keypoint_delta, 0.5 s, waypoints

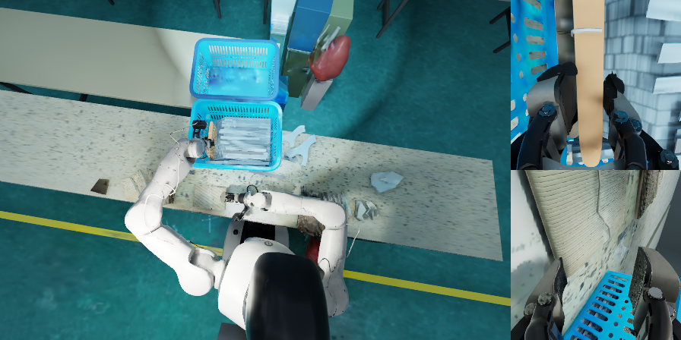R -173 942 8, -87 50 5, -49 -87 4, 60. L -265 902 329, 11 88 46, 99 -10 -5, 22. Camera 1013, 0 98 18, 100 0 0

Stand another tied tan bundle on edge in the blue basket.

R499502500503504502499497502 L500500501514498500488501502
